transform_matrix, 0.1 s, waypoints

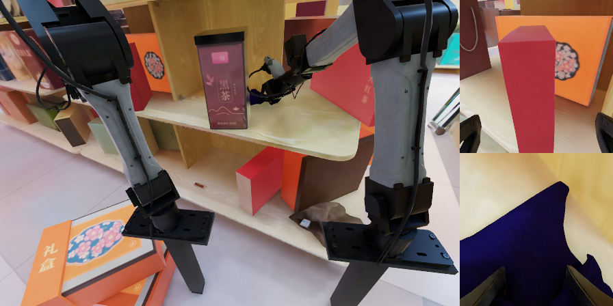R 485 8 30, 56 57 -60, 72 -69 2, 51. L 371 517 173, 96 26 -6, 27 -96 0, 98. Camera -256 -3 319, 78 19 -59, 17 -98 -9
right matrix: 0.406 0.721 0.561 0.485 0.441 -0.693 0.571 0.008 0.800 0.016 -0.599 0.030; gripper: 0.051
left matrix: 0.057 0.266 0.962 0.371 0.019 -0.964 0.265 0.517 0.998 0.003 -0.060 0.173; gripper: 0.098

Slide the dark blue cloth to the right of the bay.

right matrix: 0.450 0.717 0.532 0.445 0.458 -0.697 0.552 -0.056 0.766 -0.005 -0.642 0.004; gripper: 0.050
left matrix: 0.053 0.265 0.963 0.370 0.022 -0.964 0.264 0.516 0.998 0.007 -0.057 0.173
